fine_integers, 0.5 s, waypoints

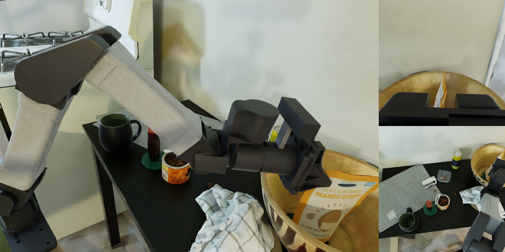R 435 -418 189, 73 -68 -10, -68 -73 0, 5. Camera 1 -464 503, 62 59 -52, 71 -70 6
43452,-41807,18868,18838,-7370,17056,545

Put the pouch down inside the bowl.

43074,-41748,18405,18812,-7355,17078,4989
